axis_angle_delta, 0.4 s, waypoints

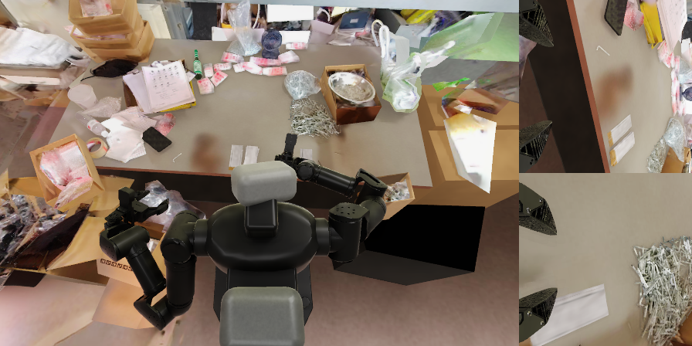R 496 -137 39, 57 -16 -81, -26 -96 0, 70. L 268 436 142, 75 -34 -58, -40 -92 2, 92. Camera -192 -2 1231, 46 1 -89, -1 -100 -1

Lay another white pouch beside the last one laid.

right position: 0.5 15.4 -0.2; rotation: 0.04 0.36 -0.93 1.2; gripper: 7.0
